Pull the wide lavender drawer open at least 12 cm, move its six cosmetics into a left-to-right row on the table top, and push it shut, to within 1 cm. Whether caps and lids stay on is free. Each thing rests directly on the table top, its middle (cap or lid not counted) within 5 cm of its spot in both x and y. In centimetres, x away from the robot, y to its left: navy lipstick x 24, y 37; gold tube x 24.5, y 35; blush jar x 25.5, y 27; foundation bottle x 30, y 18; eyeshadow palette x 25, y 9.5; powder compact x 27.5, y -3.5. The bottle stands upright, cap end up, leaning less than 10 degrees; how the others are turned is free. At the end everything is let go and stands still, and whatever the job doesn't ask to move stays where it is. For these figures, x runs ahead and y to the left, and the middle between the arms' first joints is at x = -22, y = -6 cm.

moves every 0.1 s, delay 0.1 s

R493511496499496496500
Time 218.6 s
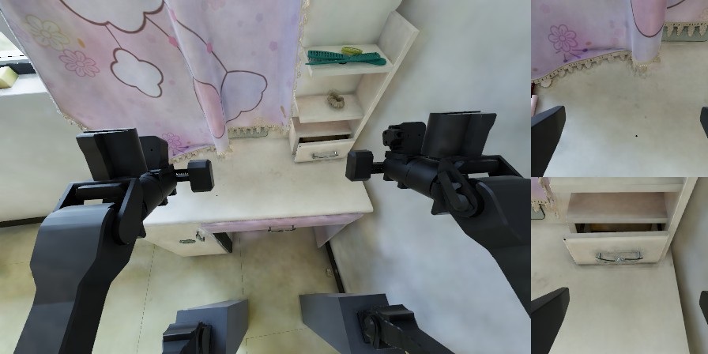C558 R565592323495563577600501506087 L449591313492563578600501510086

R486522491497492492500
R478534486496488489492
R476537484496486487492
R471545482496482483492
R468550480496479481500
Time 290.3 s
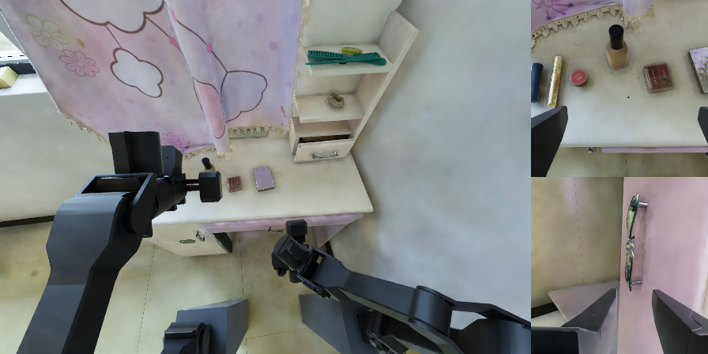C558 R522667290487580558493441580023 L453600308496577564600500507085

done
